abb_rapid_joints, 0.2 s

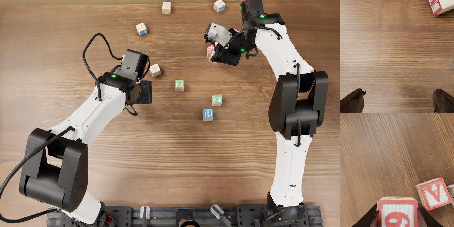R joints 6 136 114 -55 -30 -61, 500 -114 68, 15 52 -84, 94 -33 -4, 29. L joints -19 100 65 -35 -8 -18, 368 144 76, 36 0 -93, 1 -100 0, 59. Camera 25 27 895, 32 1 -95, -1 -100 -1
T_ROB_R: MoveAbsJ [5.9,136.0,114.2,-54.9,-29.7,-60.7], vmax, fine, tool0;
T_ROB_R: g_MoveTo 29.1;
T_ROB_L: MoveAbsJ [-19.5,100.3,64.8,-35.0,-7.6,-18.4], vmax, fine, tool0;
T_ROB_L: g_MoveTo 58.9;

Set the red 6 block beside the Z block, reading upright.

T_ROB_R: MoveAbsJ [8.8,131.0,108.6,-54.4,-31.4,-64.4], vmax, fine, tool0;
T_ROB_R: g_MoveTo 0.0;
T_ROB_L: MoveAbsJ [-12.5,95.4,61.3,-37.5,-3.1,-10.4], vmax, fine, tool0;
T_ROB_L: g_MoveTo 60.1;
